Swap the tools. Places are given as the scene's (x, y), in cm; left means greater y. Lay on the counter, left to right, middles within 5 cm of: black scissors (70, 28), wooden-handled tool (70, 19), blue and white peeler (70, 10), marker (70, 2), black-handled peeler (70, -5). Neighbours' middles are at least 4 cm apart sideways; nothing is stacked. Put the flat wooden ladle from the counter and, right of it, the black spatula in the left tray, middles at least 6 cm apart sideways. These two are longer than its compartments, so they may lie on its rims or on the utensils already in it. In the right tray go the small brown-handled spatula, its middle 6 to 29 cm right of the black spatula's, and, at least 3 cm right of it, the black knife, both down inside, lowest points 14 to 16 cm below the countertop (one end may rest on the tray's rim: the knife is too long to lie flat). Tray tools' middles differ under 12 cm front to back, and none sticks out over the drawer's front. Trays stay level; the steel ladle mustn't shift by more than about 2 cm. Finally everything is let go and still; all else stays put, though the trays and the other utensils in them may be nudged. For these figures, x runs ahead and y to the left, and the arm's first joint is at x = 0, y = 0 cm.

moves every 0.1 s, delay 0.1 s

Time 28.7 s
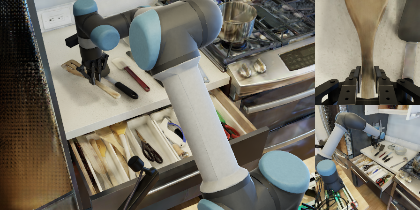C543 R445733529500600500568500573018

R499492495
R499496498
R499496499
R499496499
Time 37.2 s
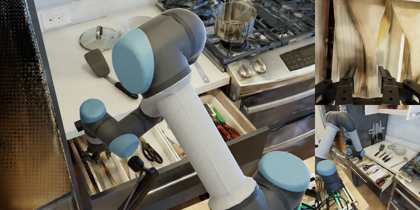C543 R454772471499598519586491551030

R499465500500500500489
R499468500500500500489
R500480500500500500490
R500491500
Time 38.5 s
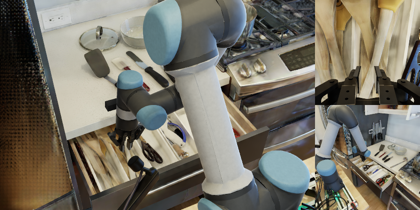C543 R480764477484598490587519546019

R551488504486507522500
R538486503491506520500
R523489502495505514500
R510494502498502506500
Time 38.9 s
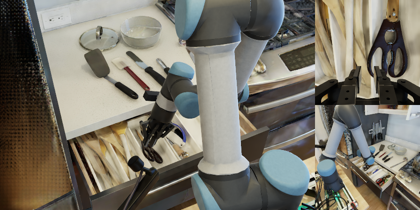C543 R496760479459589478582546535019

R502498501
hold
hold
hold
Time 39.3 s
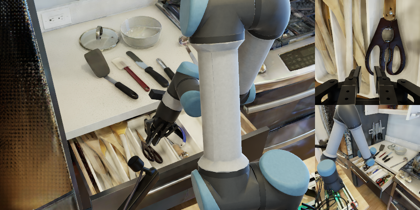C543 R496760479458588478582547534019

R498504499
R496508498
R494512497
R494513497
R493514497
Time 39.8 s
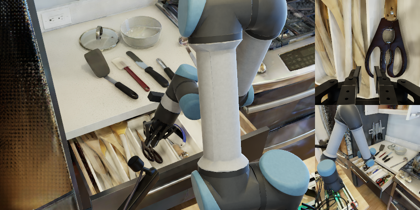C543 R495763478459588478582547534019

R493514497
R493513497
R493513497
R493513497
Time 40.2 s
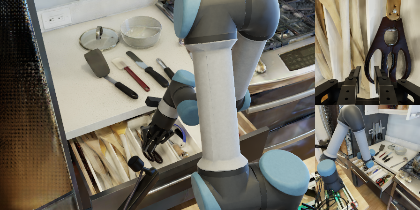C543 R492768477459588478582547534019

R493514497
R495509498
R497505499
hold
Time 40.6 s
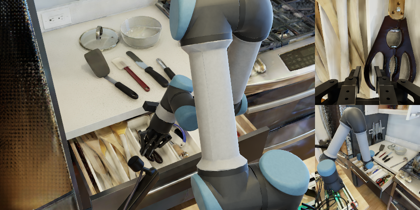C543 R491771476459588478582547534019

hold
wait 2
R500499500500500500481
R501498501500500500481
R501498501500500500482
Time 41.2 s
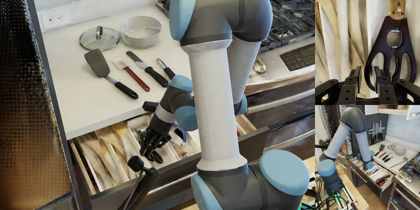C543 R491771476458588478582547534010

R501499500500500500490
R502485496500500500490
R504470491499500499490
R508454481498500496490
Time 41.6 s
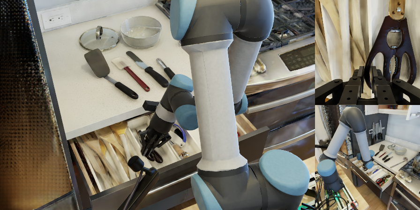C543 R491767475459588478582547534010

R511449473496500493490
R512444471497500491490
R510442474498500492490
R506440483503500493490
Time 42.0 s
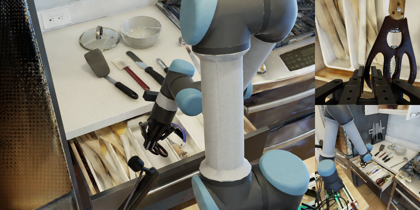C543 R495747466467591474586540532010

R502439490506500494490
R499449496507500494490
R499458498505500496490
R500478499503499498490
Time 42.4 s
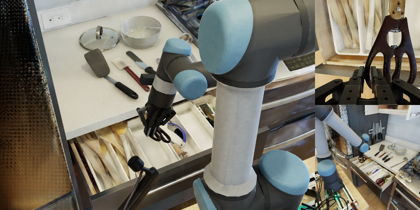C543 R495728463474594481588532535010

R501490500
hold
hold
hold
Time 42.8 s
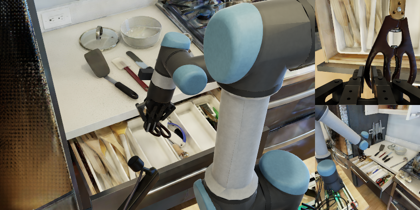C543 R495726463474595482588531536010

R498500504500500498490
R490500516502498496490
R478501532504496492490
R464504547506495489490
R449508556508494487490
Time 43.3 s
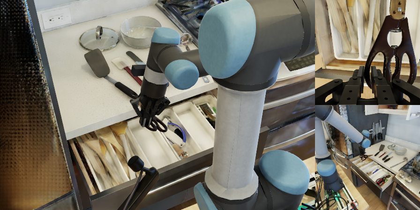C543 R488726473483597485589522540010

R435513559511493487490
R424518555512493487490
R418521547513494488490
R418524536513494489490
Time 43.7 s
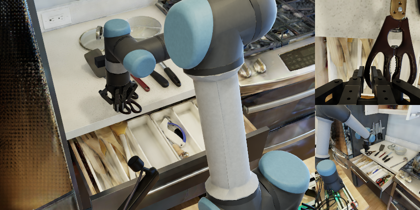C543 R462731493500600499587501549010

R425523525512495492490
R440521515510496494490
R461514507506498497490
R483508502503499498490
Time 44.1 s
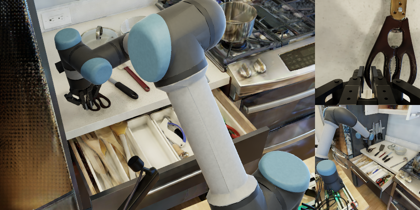C543 R439738500508599513584487553010

R496503501
hold
hold
hold
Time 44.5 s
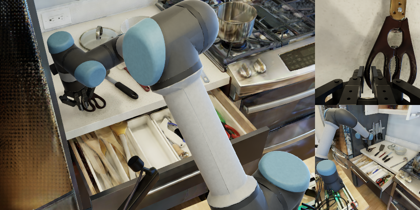C543 R438738501508599513584486553010

hold
R500505500
R500508500
R500511500
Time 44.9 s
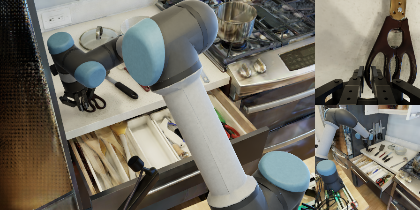C543 R438740501508599513584486553010

R500512500
R501508499
R501504499
hold
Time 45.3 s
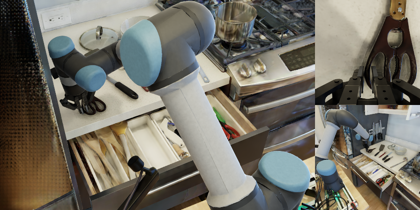C543 R438742501508599513584486553010

hold
R501500499500500500514
R501500499500500500509
R500500500500500500509
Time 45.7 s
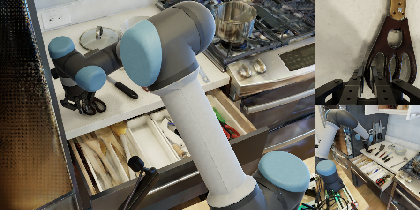C543 R438743500508599513584486553018

hold
hold
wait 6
R500489500
R500479500
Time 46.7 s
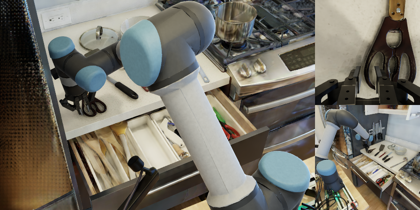C543 R438742500508599513584486553019

R500473500500500500521
R500474501500500500521
R499483501500500501520
R499491501501500501507
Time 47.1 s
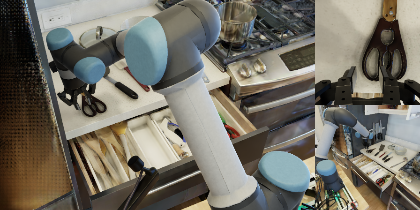C543 R438734500509599513584486553040

R499498501
R500498501
hold
hold
